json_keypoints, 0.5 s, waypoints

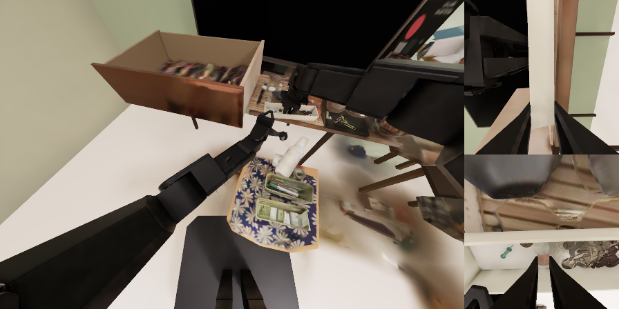R 681 -223 21, 2 0 -100, -12 -99 0, 15. L 670 -144 22, 88 -47 -1, -1 0 -100, 30. Base. Camera 219 25 437, 51 0 -86, 0 -100 0
{"right": {"points": [679.3, -222.8, 141.0, 683.2, -205.4, 21.1, 679.0, -240.2, 21.0]}, "left": {"points": [563.7, -88.6, 22.2, 669.8, -144.5, -3.4, 670.1, -144.5, 46.5]}, "base": [0.0, 0.0, 0.000]}

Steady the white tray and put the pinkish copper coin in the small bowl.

{"right": {"points": [690.2, -222.2, 197.1, 694.1, -207.3, 77.2, 690.9, -237.1, 77.1]}, "left": {"points": [564.7, -87.5, 20.8, 671.2, -142.8, -0.6, 671.3, -142.8, 41.5]}}
